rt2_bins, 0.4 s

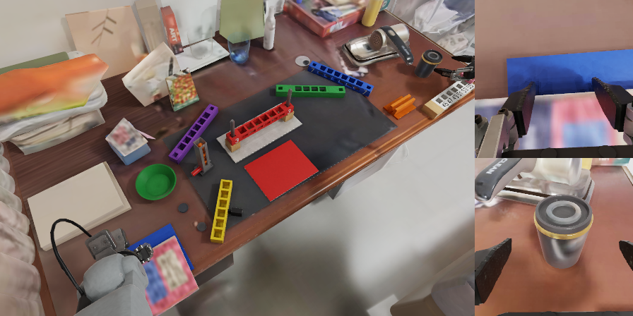R 659 -680 77, 89 16 -42, 18 -98 1, 100. L 519 466 23, 41 4 -91, 10 -99 0, 54. Camera 231 308 814, 47 -22 -86, -44 -90 -1

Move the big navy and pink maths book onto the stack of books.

0 128 128 128 128 128 128 1 127 128 128 128 128 128 116
